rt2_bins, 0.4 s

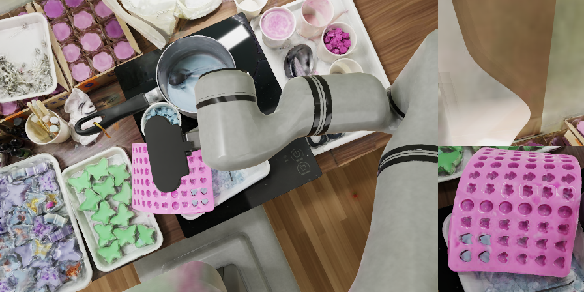R 212 -197 118, -1 0 -100, 96 -26 -1, 21. L 531 322 150, 80 -23 -56, -28 -96 -1, 66. Camera 164 -171 771, 8 -2 -100, -42 -91 -1

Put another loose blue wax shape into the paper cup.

0 124 123 119 128 128 128 171 128 128 128 128 128 128 0
